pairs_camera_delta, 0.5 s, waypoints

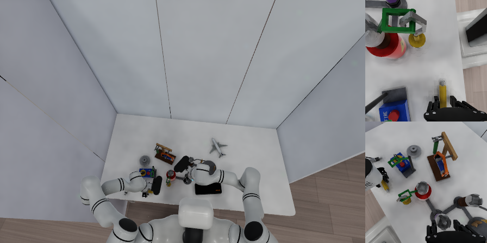R 33 320 1207, -17 30 94, 68 -66 33, 45. L -215 429 1271, 2 47 88, -17 87 -46, 30. Camera 1349, -1 -46 -89

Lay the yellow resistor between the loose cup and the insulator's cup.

R: position x=+3 y=-6 z=-15 rotation rx=+0.1 ry=-0.1 rz=+0.0 grip=+1 | L: position x=-1 y=+3 z=+5 rotation rx=+0.1 ry=-0.1 rz=+0.0 grip=-1
